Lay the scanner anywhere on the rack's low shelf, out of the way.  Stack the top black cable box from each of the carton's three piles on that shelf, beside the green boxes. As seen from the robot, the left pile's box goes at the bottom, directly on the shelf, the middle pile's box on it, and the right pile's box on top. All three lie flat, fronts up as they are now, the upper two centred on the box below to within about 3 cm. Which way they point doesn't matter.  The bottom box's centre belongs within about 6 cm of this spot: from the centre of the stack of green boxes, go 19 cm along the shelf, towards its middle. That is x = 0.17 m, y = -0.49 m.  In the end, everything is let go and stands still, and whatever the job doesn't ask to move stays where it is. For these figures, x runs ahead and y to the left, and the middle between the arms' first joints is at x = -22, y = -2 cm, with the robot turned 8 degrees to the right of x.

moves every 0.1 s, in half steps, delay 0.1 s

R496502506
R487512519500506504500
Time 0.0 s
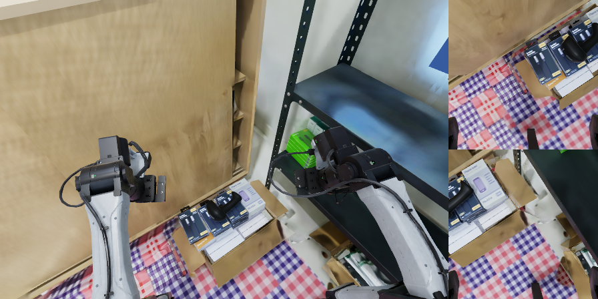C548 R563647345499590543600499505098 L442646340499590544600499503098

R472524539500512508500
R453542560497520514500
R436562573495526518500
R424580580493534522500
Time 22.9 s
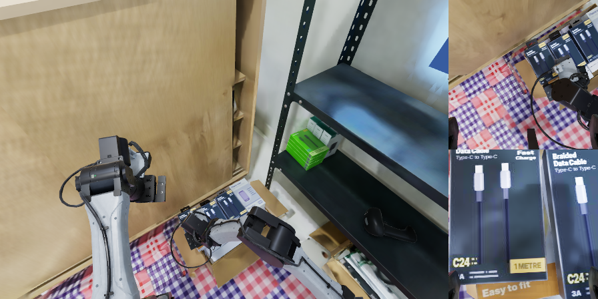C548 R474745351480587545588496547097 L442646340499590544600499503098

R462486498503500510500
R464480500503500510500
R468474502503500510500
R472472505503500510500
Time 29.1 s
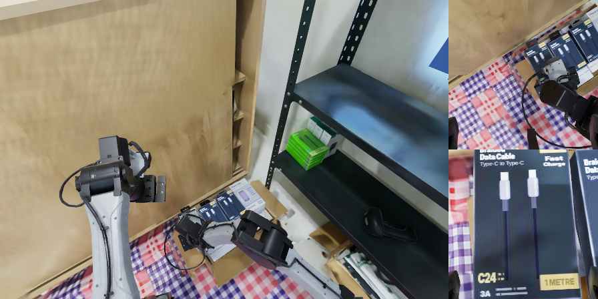C548 R467747351478586546588497547097 L442646340499590544600499503098

R484502499
R484502499
R480500501502500506500
R480500501502500506500
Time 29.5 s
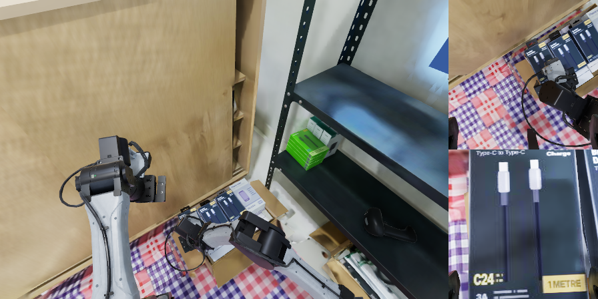C548 R467750350479587545588496547097 L442646340499590544600499503098

R480494501502498508500
R482488501502498508500
R482484499502498506500
R484486499
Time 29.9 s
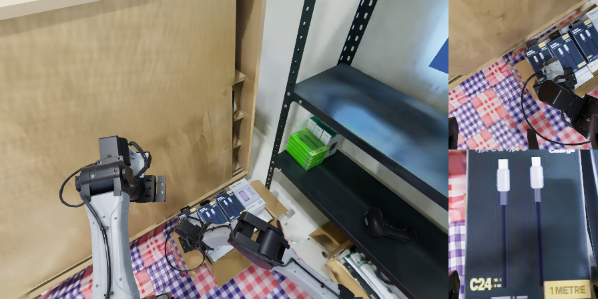C548 R466752350479587545588497547097 L442646340499590544600499503098

R484486499502498506500
R484484499502498506500
R484486499
R484486499
R484486499
R484486499
R484486499
R484486499
R486486499
R488488497
R490488497
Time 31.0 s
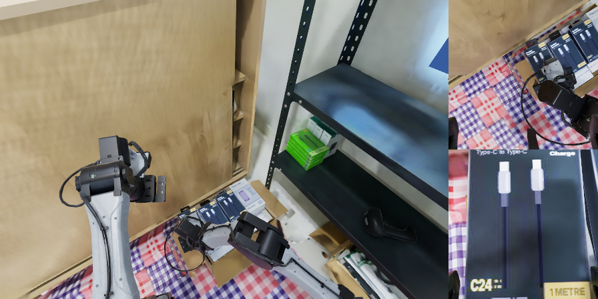C548 R466751351478586546588497547097 L442646340499590544600499503098

R490488497
R490490497
R490488497
R490488497
R490488497
R492488498
R490488497
R492490500
R492490500
R492488500
R492490500
R494496500
R496500502
R498504502
R500506498
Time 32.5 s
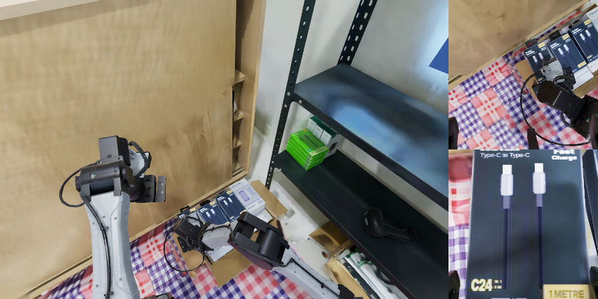C548 R465751351477585546588498548097 L442646340499590544600499503098

R502506498
R502506498498500500460
R502506498498500500460
R502506498498500498460
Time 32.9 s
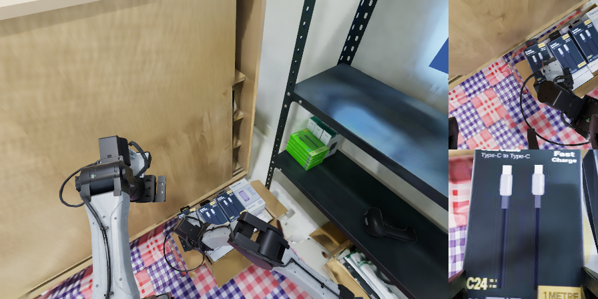C548 R465751351476585547588499548084 L442646340499590544600499503098

R504506498498500498460
R502506498498500500460
R502506498
R502506498
R504506498
R502506498
R504506498
R502506498
R502506498
R502506498
R502506498
R502506498
R502506498
R502506498
R502506498
R502506498
R502506498
R504506498
R502504500
R504504500
R504506500
R504504500
R504504500
R504504500
R504504500
R504504498
R504504500
R494482498
R486458495
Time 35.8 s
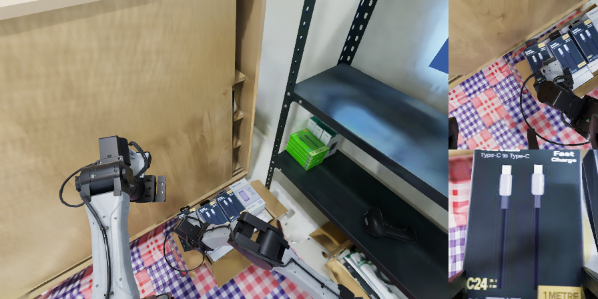C548 R465751351476585546588499548084 L442646340499590544600499503098

R480412495
R476372497
R498340500504504508490
R487352511509504514490
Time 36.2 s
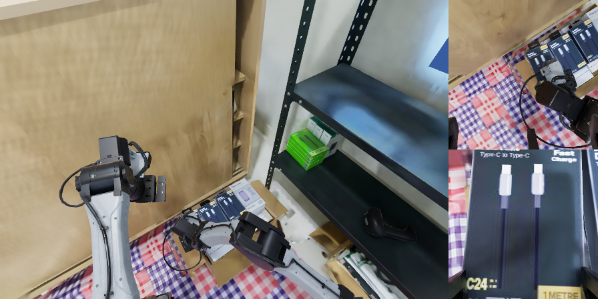C548 R467747348483589542588494548084 L442646340499590544600499503098

R509342516511508517490
R559364513509514510490
R602378509508518504490
R603388517508520506490
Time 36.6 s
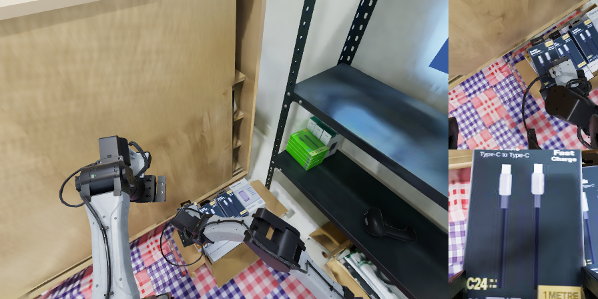C548 R470729347480588543589498546083 L442646340499590544600499503098

R595398523510520506490
R589408519510518504490
R568428511508514502490
R569432514508514502490
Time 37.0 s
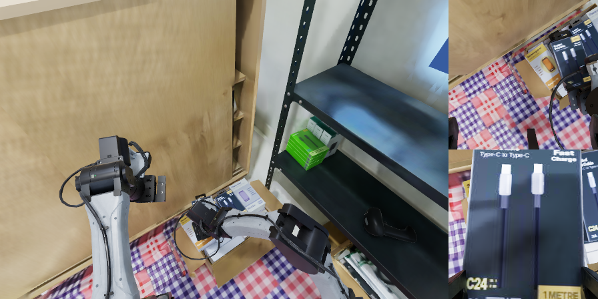C548 R484719348483588545592499538083 L442646340499590544600499503098

R577434514510516503490
R593432513510518503490
R571436514510514504490
R573440514510514503490
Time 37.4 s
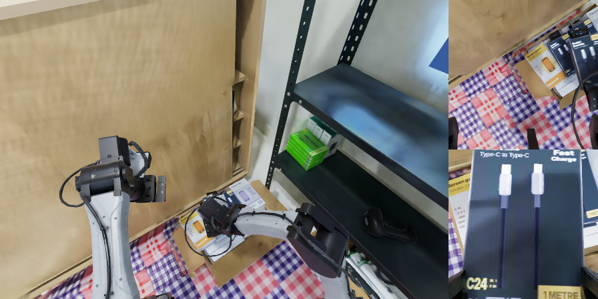C548 R495714349485588545594499533083 L442646340499590544600499503098

R584446510510514501490
R600448509508516500490
R578450510510514501490
R576452510510512501490
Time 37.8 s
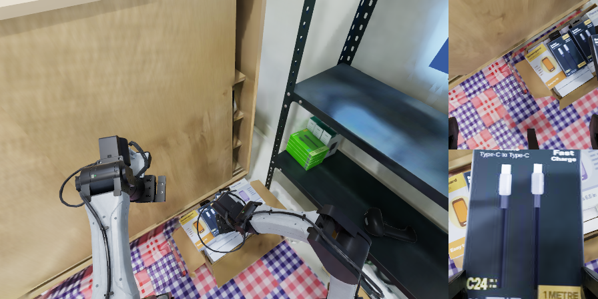C548 R506709350488588547596499526083 L442646340499590544600499503098

R584458506508512500490
R602460505508514498490
R578462506508510500490
R574466502508508500490
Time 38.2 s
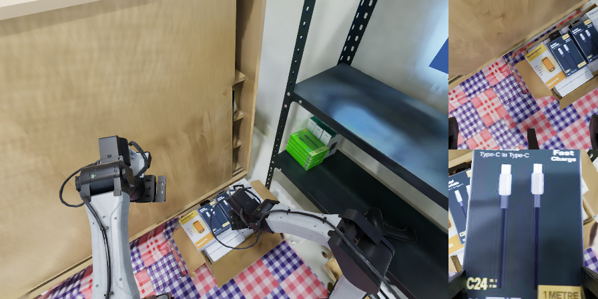C548 R518706351491587548598500519083 L442646340499590544600499503098

R582470500506508498490
R598470501506510498490
R574470502508506500490
R574474498506504500490
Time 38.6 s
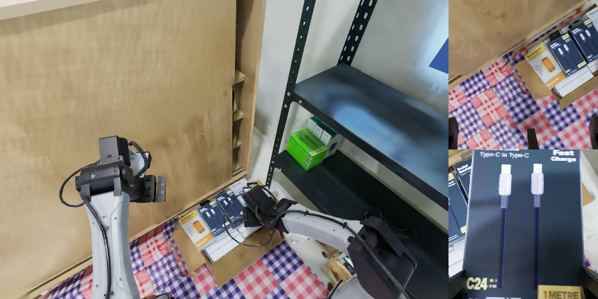C548 R530704351494587549599500512083 L442646340499590544600499503098

R580478494504504498490
R594476497504508498490
R570478496506504498490
R570480496506504498490
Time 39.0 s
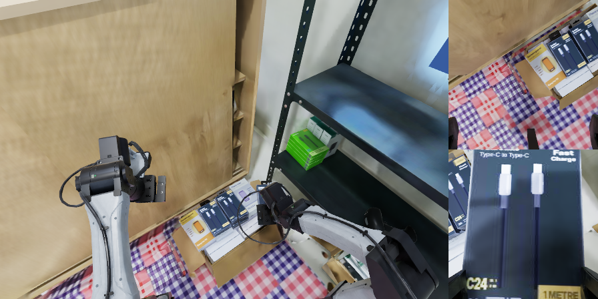C548 R543702352497587550600500506083 L442646340499590544600499503098

R579482492504504498490
R592480495504508498490
R568480493504504498490
R566486495504502498490
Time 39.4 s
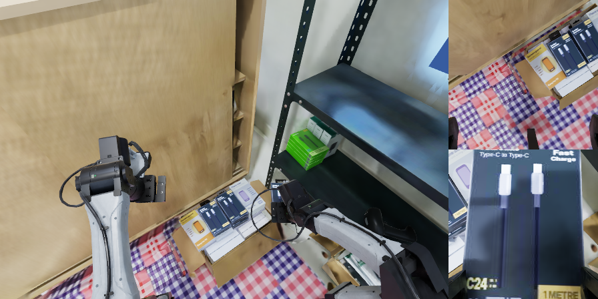C548 R555700352500586550600500500083 L442646340499590544600499503098

R574488498504502498490
R590488501504506496490
R564486499
R562488503504500498490
